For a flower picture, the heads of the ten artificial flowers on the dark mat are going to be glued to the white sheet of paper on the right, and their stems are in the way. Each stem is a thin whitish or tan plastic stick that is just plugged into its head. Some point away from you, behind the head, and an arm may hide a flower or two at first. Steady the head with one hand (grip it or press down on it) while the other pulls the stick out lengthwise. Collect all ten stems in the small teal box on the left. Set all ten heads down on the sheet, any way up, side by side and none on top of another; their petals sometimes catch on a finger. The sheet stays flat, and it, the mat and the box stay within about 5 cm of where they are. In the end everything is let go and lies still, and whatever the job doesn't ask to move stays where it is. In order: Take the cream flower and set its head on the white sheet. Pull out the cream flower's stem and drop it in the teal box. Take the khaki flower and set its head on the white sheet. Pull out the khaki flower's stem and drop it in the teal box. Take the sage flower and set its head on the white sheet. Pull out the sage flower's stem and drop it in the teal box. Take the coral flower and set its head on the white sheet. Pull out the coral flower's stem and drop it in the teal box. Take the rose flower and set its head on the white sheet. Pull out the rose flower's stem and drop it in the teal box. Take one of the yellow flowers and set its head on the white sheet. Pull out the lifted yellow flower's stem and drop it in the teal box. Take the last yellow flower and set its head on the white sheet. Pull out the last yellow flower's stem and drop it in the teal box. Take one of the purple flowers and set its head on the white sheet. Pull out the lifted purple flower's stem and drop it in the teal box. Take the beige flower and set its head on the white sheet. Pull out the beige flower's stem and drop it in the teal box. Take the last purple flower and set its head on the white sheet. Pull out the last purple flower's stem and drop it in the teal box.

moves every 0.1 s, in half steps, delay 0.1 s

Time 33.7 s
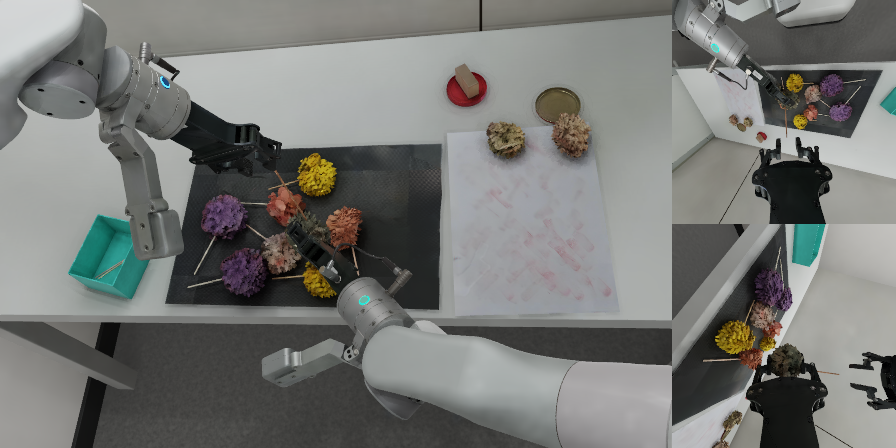C561 R455683341448537577454412512046e553618262 L448652348533593514406532507027e372584284

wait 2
L503506504500502500500
L505512505
L511526506498504498500
L516536507498506498500
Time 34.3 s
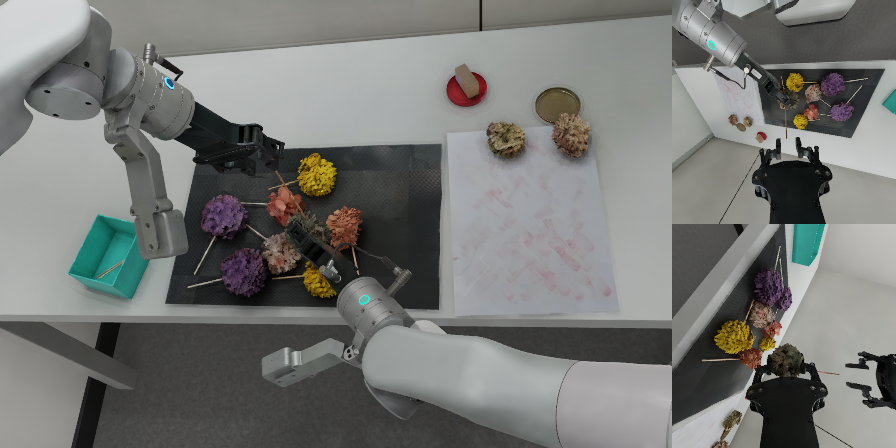C561 R455683342448537577454412512046e553618262 L449653349533593514406532508027e373585285

L517544505
L519544502
L513532504
L509520502
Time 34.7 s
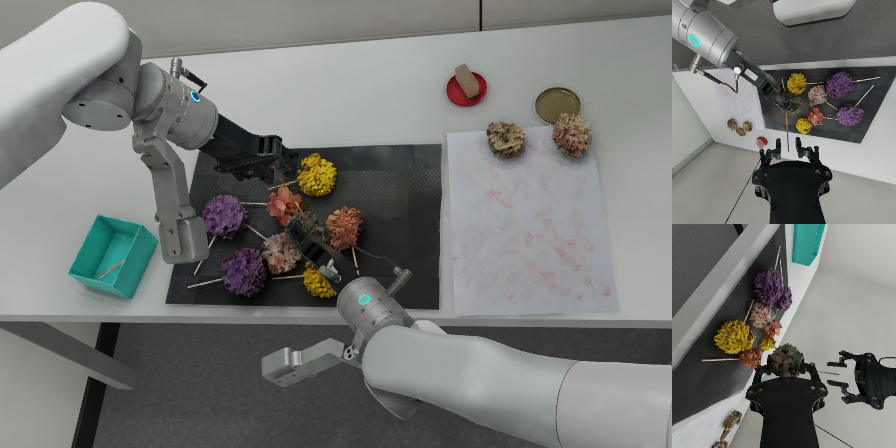C561 R455683342448537577454412512046e553618262 L452661350534593512406533510027e376589287

L503508504
hold
hold
hold
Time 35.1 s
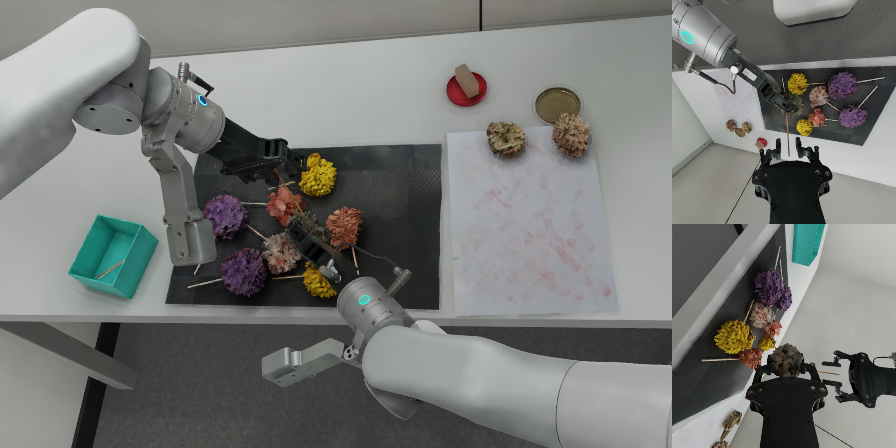C561 R455683342448537577454412512046e553618262 L453663350534593512406533510027e376590288

hold
L500500500500500500472
L500500500500500500472
L500500500500500500484
hold
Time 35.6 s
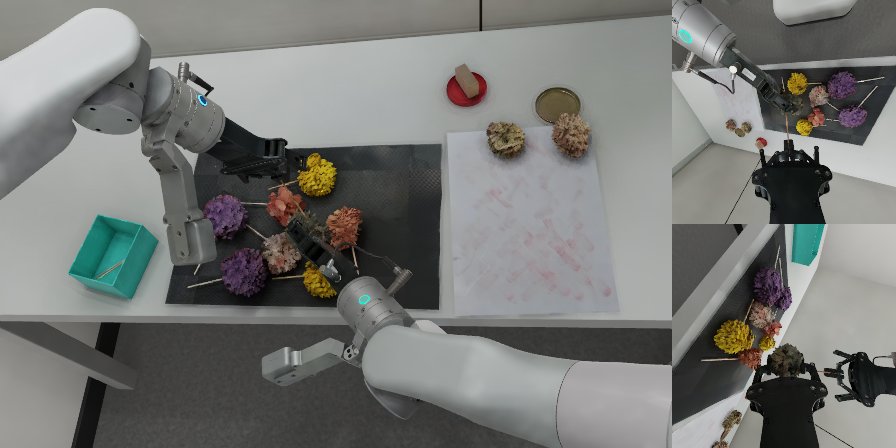C561 R455683342448537577454412512046e553618262 L453663351534593513406533510001e376590288

L498494502
L497488505
L492472512
L487454519
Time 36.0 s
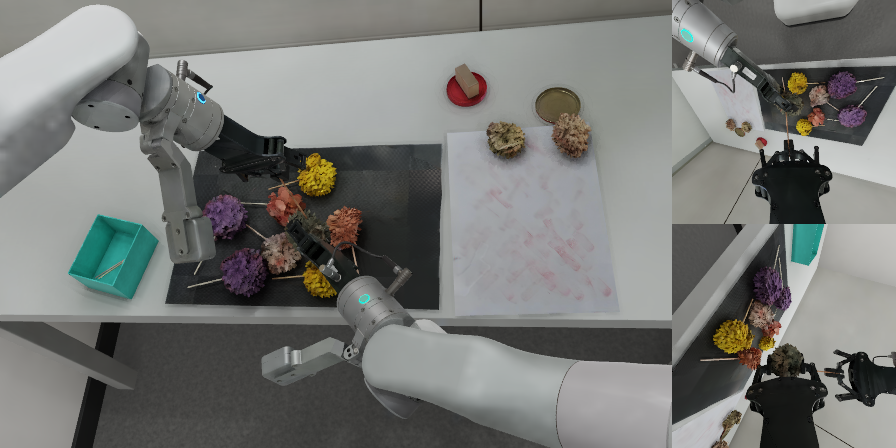C561 R455683342448537577454412511046e553618262 L452661351534593512406533509001e377590288

R502502500 L487460519
L492474512502498500500
R520504506493510507490 L476494501498484498500
R537504511487520517490 L457506498493468495500
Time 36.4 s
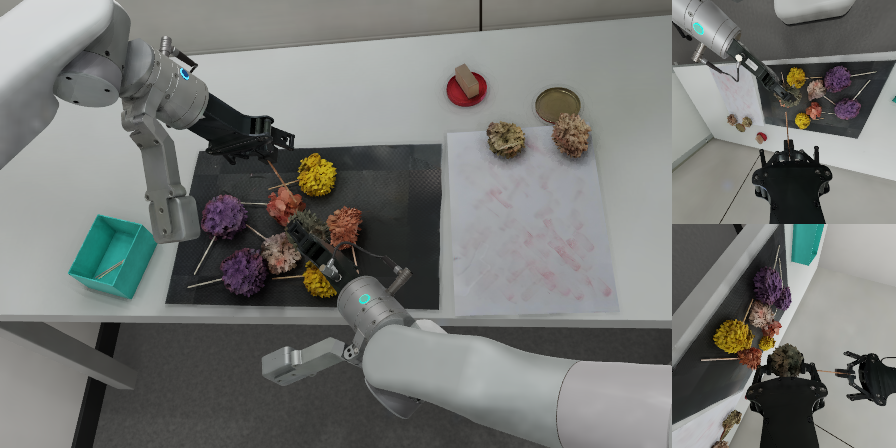C561 R457683342449538578456411515046e554619260 L450656354534593513406534505001e375588286

R559504519481530528490 L428518496489452494500
R574506524474538536490 L415522492484440493500
R583508528473542538490 L406524490484436493499
R583506528473544538490 L408524490484436493499
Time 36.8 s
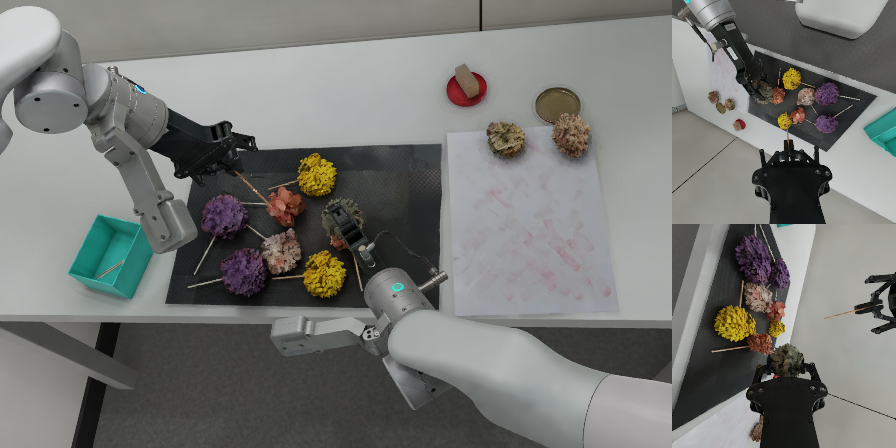C561 R469684346459541582480409536046e558622255 L436660353533593517413537469001e364588283

R585506528473544538490 L408526490484436493500
R583504528474544536490 L408526490484438493500
R585506530474544536490 L408524488484436493500e440522463
R584506530473544538490e511520473 L410524489484436491500e444524464
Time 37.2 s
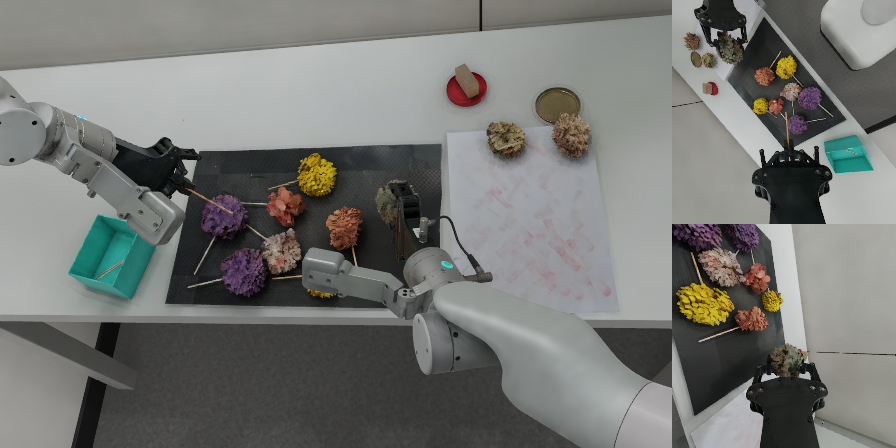C561 R488686352475550583525421556046e562625249 L415667352528593522444534424001e350590275

R587506530473544538490e507520476 L414526487484436489500
R585508528473544538490 L410528489484436491500
R587508530472544536490 L410528489482436493500
R585504530474542536490 L412530489482436493500
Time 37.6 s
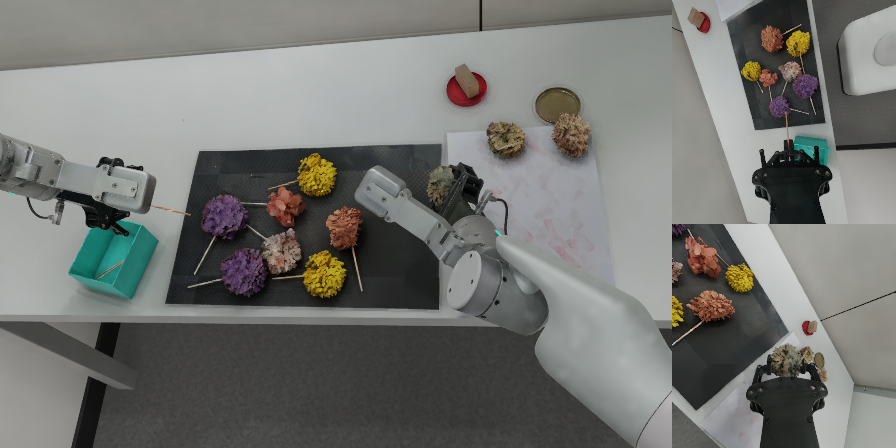C561 R506688358486562577562445556046e563628246 L397672350524594523488526404001e340594268

R587504530475544538490 L412530487484436491500
R587506530473544538490 L410530487484436491500
R584508530472544536490 L414532489484438491500
R582506531474544536490 L416534490484438493500
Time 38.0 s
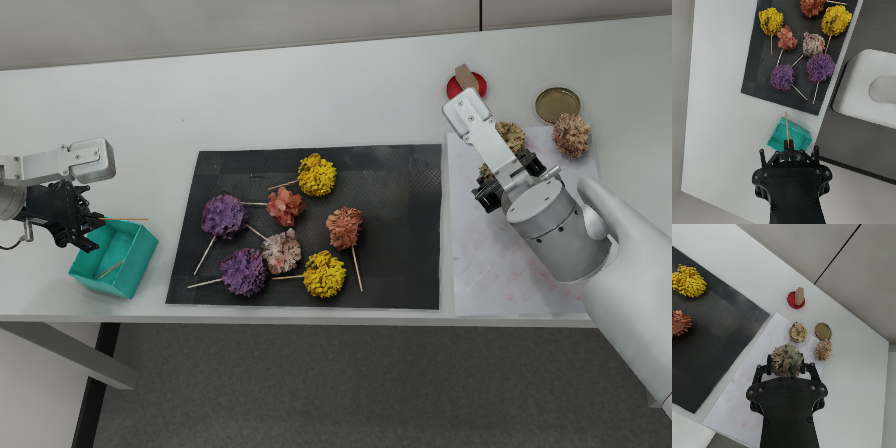C561 R521690363490573568587473542046e562629246 L381677348520595522529516406001e335598263

R568512533480536531490 L437544492489456496500
R558520533483530526490 L460552496493474497500e489536494
R530538527489518516490 L481564496495488497500e494538501
R511548524495508507490 L493570497
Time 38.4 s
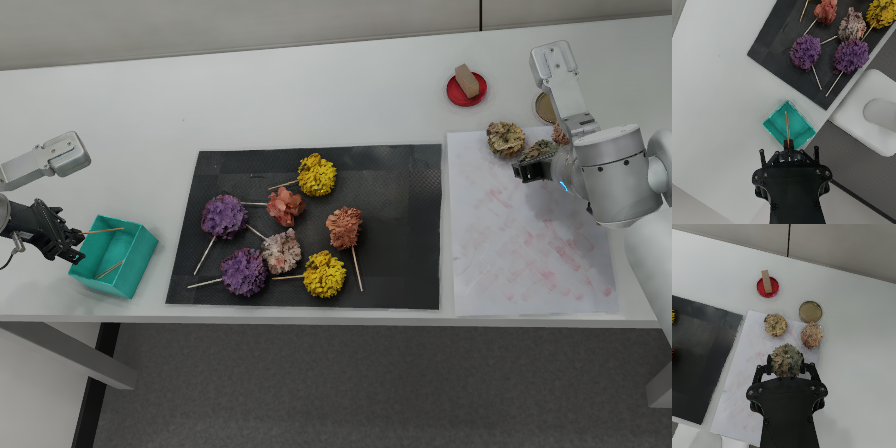C561 R535694368489580559598497522046e558631252 L370687348517596521554508416001e333603261

R495554517 L501562496
R494554513 L504552497
R495536507 L502530502
R496522501 L502516502
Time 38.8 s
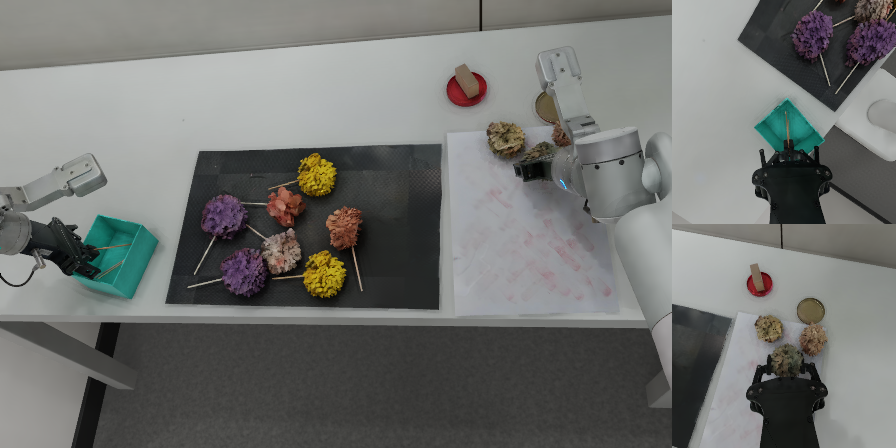C561 R535703372489581558598500519046e554633256 L369698347517596520555507417001e333608262

R498510500 L502504502
R496506501
R496504501 L504498501
R496502499e498510498 L504498501
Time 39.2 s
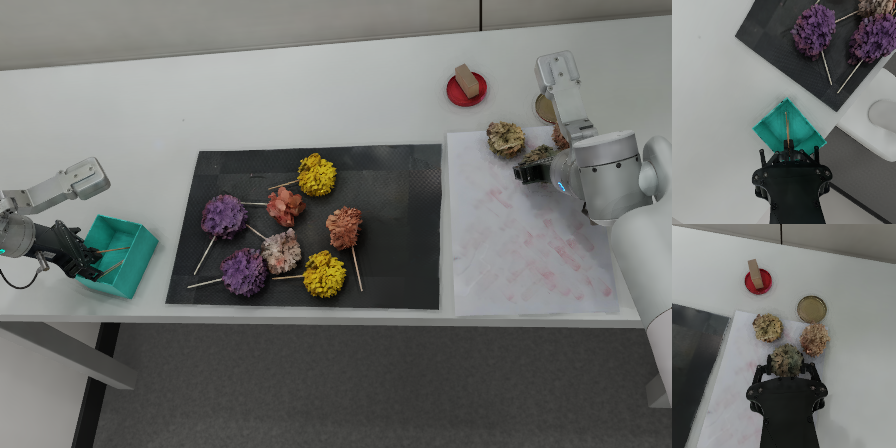C561 R535705372489581558598500519046e553634257 L369700347517597520555507417001e333609263

L504498501
R494502499
hold
hold
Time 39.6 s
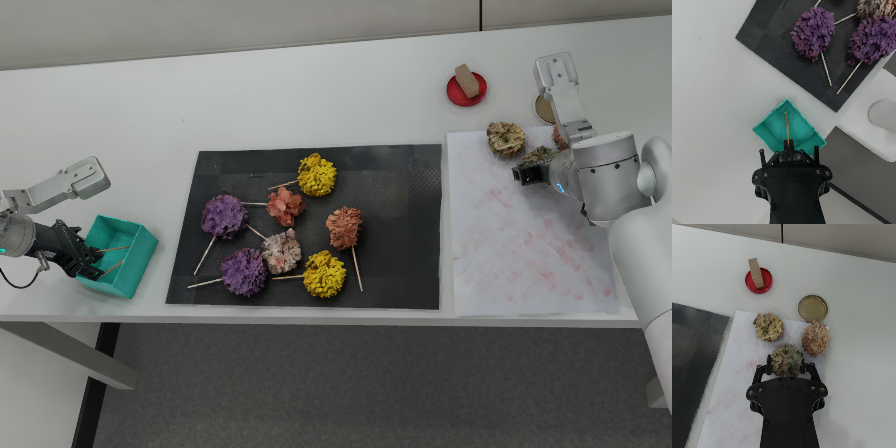C561 R535705372489581558598500520046e553635256 L369700347517596520555507417001e333609263

hold
hold
hold
hold
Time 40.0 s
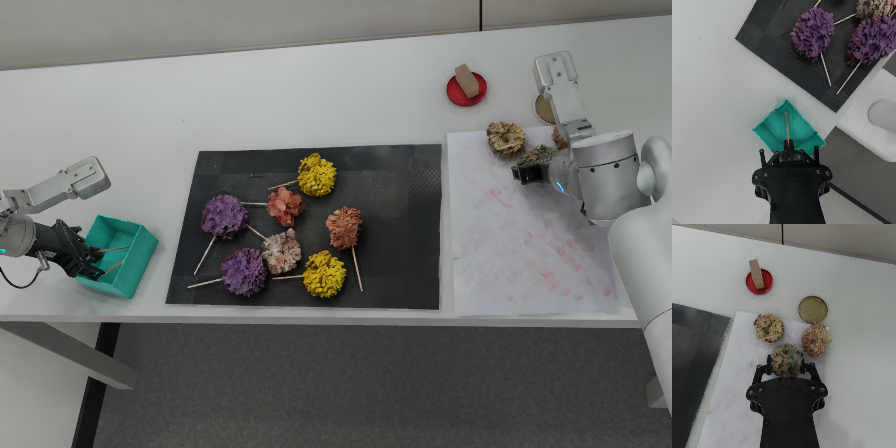C561 R535705372489581558598500520046e552635256 L369700347517596520555507417001e333609263

R500502500500500500526 L500500500500500500528
R500502500500500500526 L500500500500500500528
R502492498500500500521 L500492500500500500520
R501484496500500500506 L500486500
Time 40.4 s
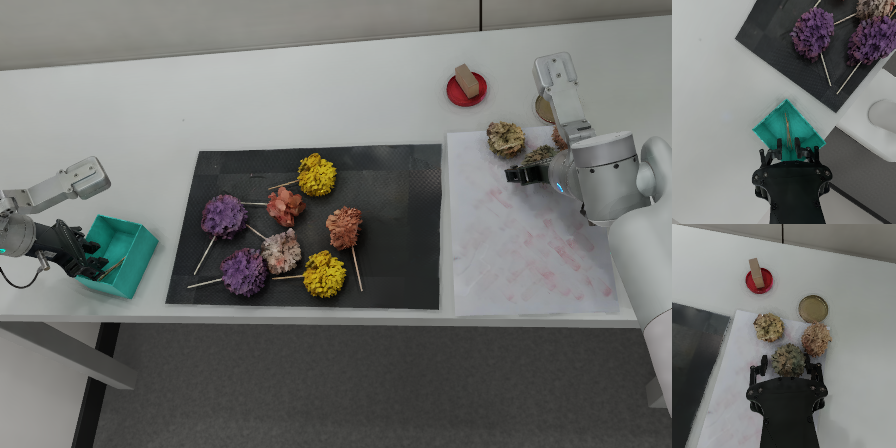C561 R534705372488581557598500520070e553635256 L369699347518596520555507417027e333608262

R506458489 L498458502
R509434484 L496436501
R503428483 L498434502502496500500
R491438484 L502446502502496498500
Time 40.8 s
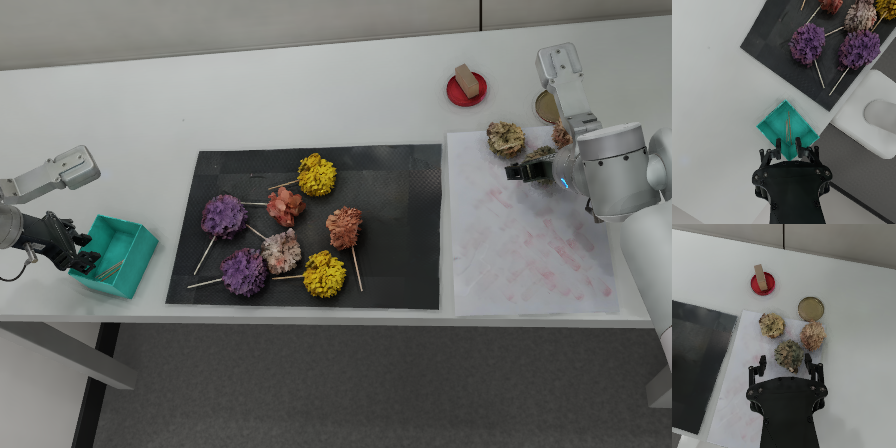C561 R535695369489581557598500520070e556633253 L370690347518596520555507417027e332606260

R449458480502496500500 L523468493504490487500
R414472476504492499500 L539484490506486480500
R381488467502486502500 L547498480505482475500
R366490463500486502500 L555500477504480471500
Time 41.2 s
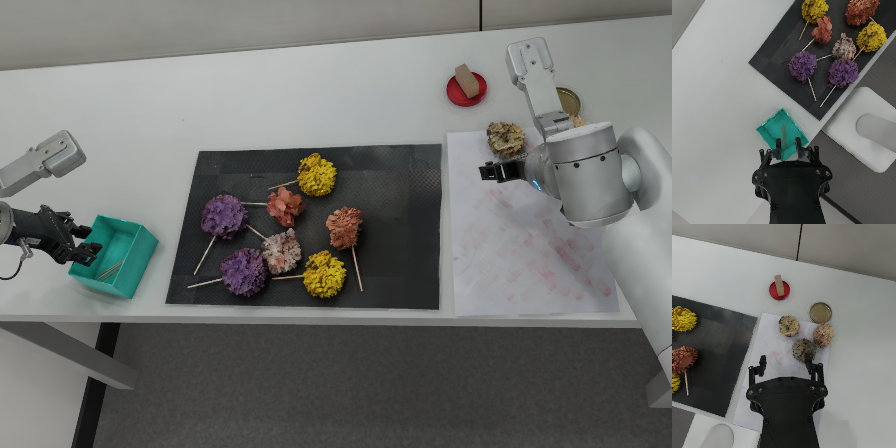C561 R523689365487580558597499523070e557633251 L376685346527593526562503421027e330606256

R358492463500486500500 L560500474504480469500
R356494463502486500500 L564500473506480468500
R358498461502486502500 L568500474507478466500
R358502461500486502500e463518530 L570500472507478464500
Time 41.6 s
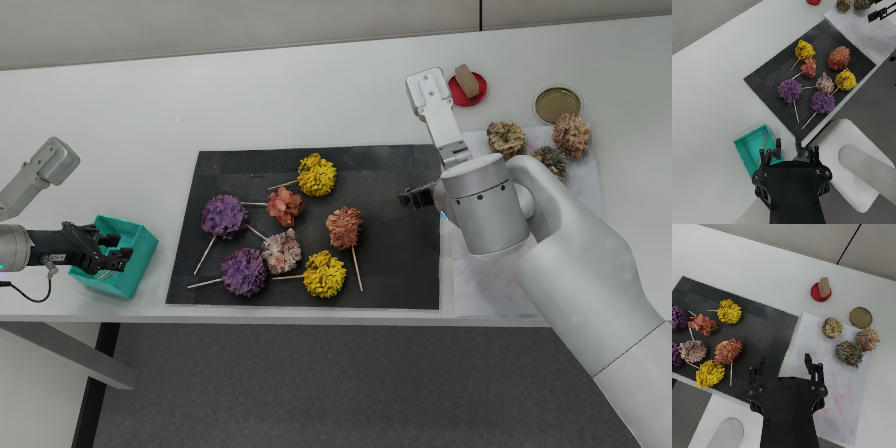C561 R495687357482580557595499531070e552638254 L390684342544582536573491432027e326611249

R369504465500486502500e462512532 L566500473506480466500
R380502469502486500500 L560502474506482470500
R420502479502492500500 L539504482504488481500
R455502487 L520506486500494490500
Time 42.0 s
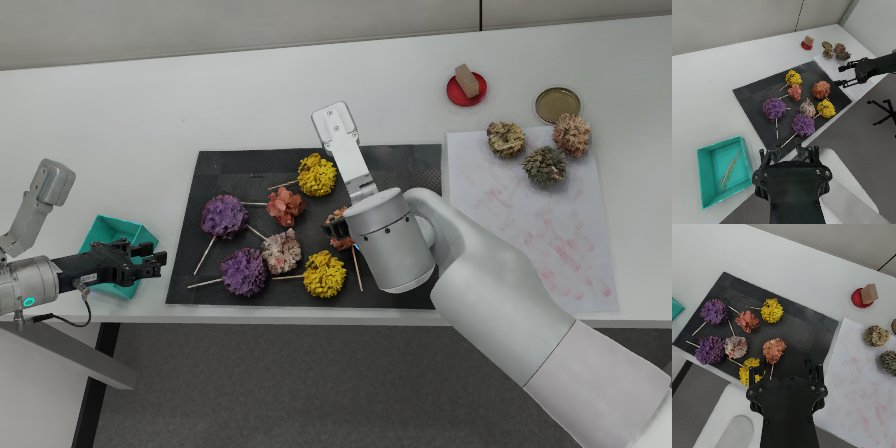C561 R468688350476579556592499540070e545642260 L403683337556567548578476442027e323614243

R487504494 L507504495
R493502497e503492504 L501504496
Re505490503
R504498501
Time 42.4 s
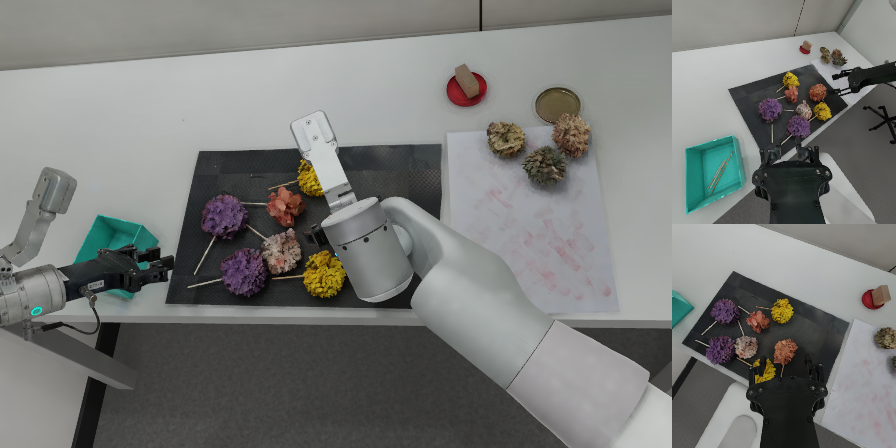C561 R466689350476579556592499540070e543642261 L404683337557566549578474443027e323614242

R504500501
hold
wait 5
R498506500
R496512503
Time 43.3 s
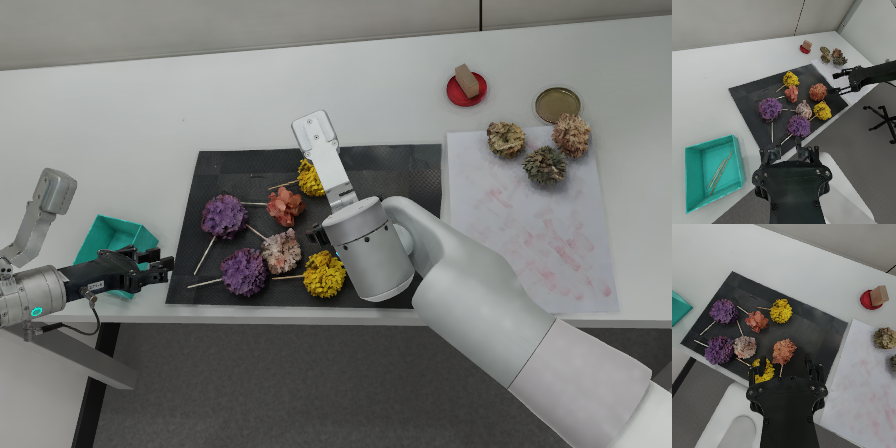C561 R467689350476579556592499540070e543642261 L404684337557566548578474443027e323614242

R493538507
R487560509
R487570509
R488564511
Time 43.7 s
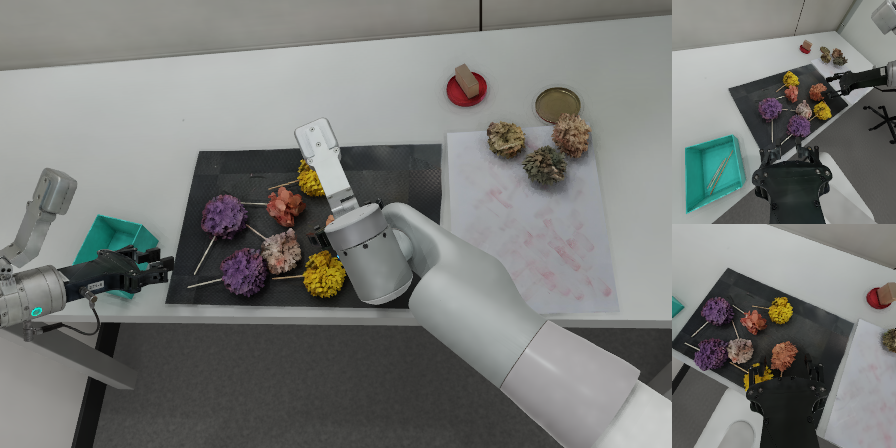C561 R466696352476579557592499540070e542644262 L404684337557566548578474443027e323614242

R491544508
R494526501
R498510500
R497506496
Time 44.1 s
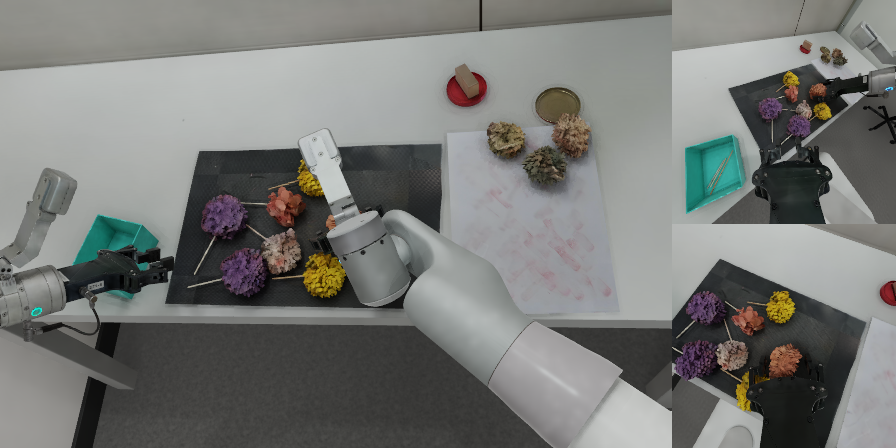C561 R465703354476579556592499540070e539646262 L404684337557566548578474443027e323614242

R497504496
R498504498
R498504498
R498504498
R498502498
hold
